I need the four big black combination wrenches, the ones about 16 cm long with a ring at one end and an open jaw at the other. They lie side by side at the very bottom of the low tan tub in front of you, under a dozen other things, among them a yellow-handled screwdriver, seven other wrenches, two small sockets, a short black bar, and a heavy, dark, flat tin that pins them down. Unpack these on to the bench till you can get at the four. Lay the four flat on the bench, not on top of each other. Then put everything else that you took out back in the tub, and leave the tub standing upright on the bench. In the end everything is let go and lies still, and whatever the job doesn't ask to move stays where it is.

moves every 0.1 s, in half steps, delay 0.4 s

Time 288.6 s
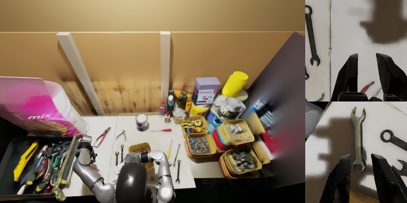C549 R451751299463587468440503580023e510693309 L401734316501598482401499487022e415671295

hold
hold
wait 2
R489526491
R476552480
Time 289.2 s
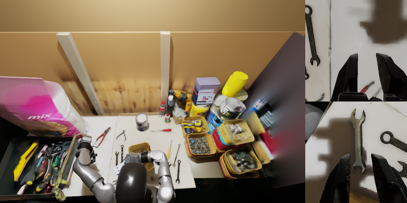C549 R451751298462587468440503580023e509694309 L401734316501598482401499487022e415671295

R481548486
R485546493
R483550491
R485548489
R490534497
R498522502
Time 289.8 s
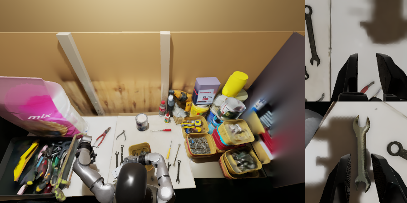C549 R447758295461586467440504580023e505699306 L401734316501598482401499487022e415671295

R500516498
R500512496
R500510496
R502508498
